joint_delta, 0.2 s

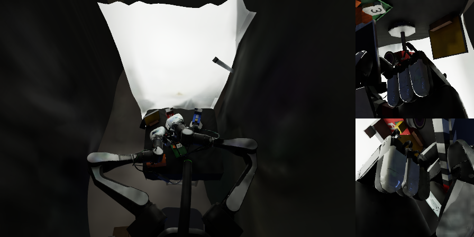R joints 2 -88 53 -59 -57 -2, 424 43 181, -12 27 -95, -94 -34 2, 10, tips 34 87 63, 35 53 68, 21 72 4, 37 72 -9, 51 70 -22. L joints 21 -58 33 84 71 -76, 405 81 126, 24 -80 -55, 94 32 -6, 3, tips 28 -86 78, 25 -56 79, 14 -73 20, 29 -74 7, 44 -78 -6. Camera -118 18 1182, 54 2 -84, 1 -100 -1

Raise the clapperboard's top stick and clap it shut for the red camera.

R489497502502489495496t500500500m500500500 L501504498510491491497t500500500i500500500
